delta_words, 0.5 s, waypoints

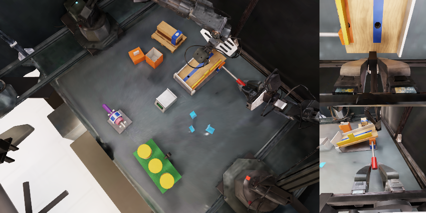R 339 746 327, -60 41 69, 77 5 63, 14. L 247 704 476, 27 93 26, -67 -1 74, 14. Camera 793, -1 96 29, 100 1 0

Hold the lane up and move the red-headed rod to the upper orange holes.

R left 11 down 1 away 15 tipaway 0 close 14 L right 0 close 14
